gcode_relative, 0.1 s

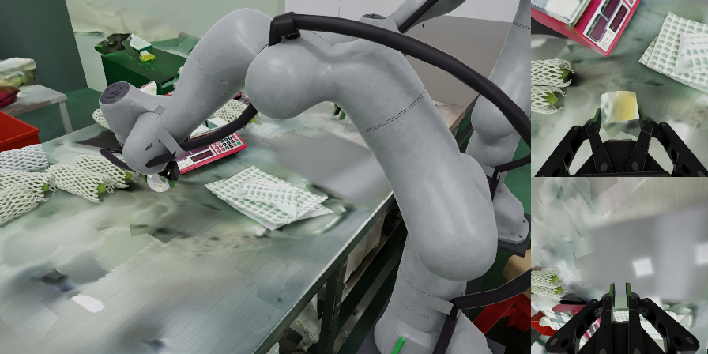R 488 -374 166, 22 -2 -97, -92 32 -22, 25. L 735 244 116, 19 -38 -91, -94 -33 -6, 73. Camera -46 837 719, 49 -69 -53, -82 -58 0

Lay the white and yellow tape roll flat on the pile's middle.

T1 G91 G1 X0.0 Y0.0 Z0.0 A0.0 B0.0 C0.0 S24.0
T2 G91 G1 X-10.7 Y-13.4 Z0.2 A3.8 B0.3 C-4.9 S43.9
